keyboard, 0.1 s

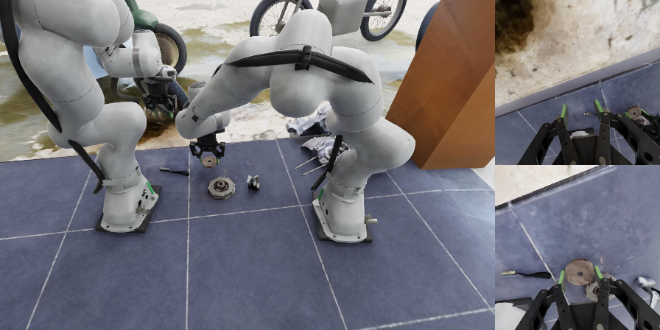R -159 737 796, 0 100 -1, 100 0 -5, 64. L -369 627 977, 0 100 0, 100 0 -9, 62. Camera 788, 0 69 72, 100 0 0

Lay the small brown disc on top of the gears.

R> d10 r4 s21 x40
